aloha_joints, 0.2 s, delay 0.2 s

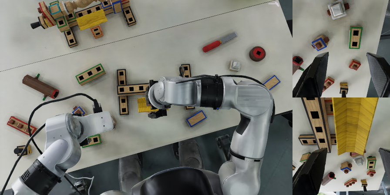R joints -117 -42 84 -6 -87 -70 -20, 246 -1 134, 2 26 -96, -99 14 2, 64. L joints -144 91 -126 -36 -40 50 -69, 206 187 152, 1 -4 -100, -100 -4 -1, 50. Camera 146 32 834, 16 -4 -99, -22 -98 0
[-2.519, 1.581, -2.193, -0.632, -0.703, 0.880, -1.206, 0.61, -2.039, -0.734, 1.467, -0.106, -1.526, -1.216, -0.352, 0.78]

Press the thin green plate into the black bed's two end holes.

[-2.396, 1.682, -2.313, -0.742, -0.581, 0.832, -1.062, 0.62, -2.039, -0.734, 1.468, -0.106, -1.526, -1.216, -0.352, 0.77]
